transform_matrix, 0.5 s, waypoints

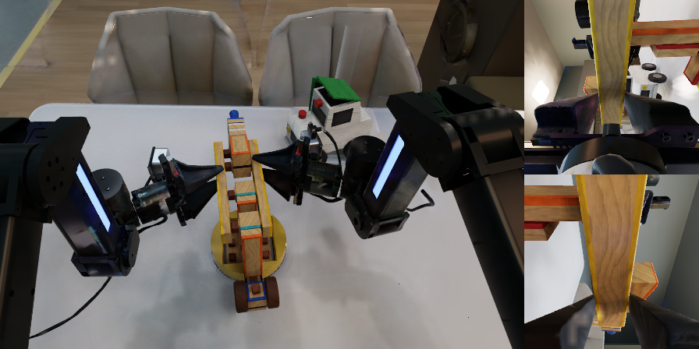R 462 -18 181, 37 93 0, 1 0 100, 31. L 441 54 186, 37 -93 1, 3 0 -100, 31. Camera 5 27 702, 64 -7 -76, -11 -99 0
right matrix: -0.930 0.007 0.368 0.462 0.368 0.000 0.930 -0.018 0.007 1.000 -0.002 0.181; gripper: 0.031
left matrix: -0.929 0.026 0.368 0.441 -0.369 -0.005 -0.930 0.054 -0.023 -1.000 0.014 0.186; gripper: 0.031

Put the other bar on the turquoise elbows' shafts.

right matrix: -0.931 0.007 0.364 0.461 0.364 0.000 0.931 -0.018 0.007 1.000 -0.003 0.181; gripper: 0.000
left matrix: -0.926 0.004 0.377 0.445 -0.377 -0.006 -0.926 0.056 -0.002 -1.000 0.007 0.181; gripper: 0.000
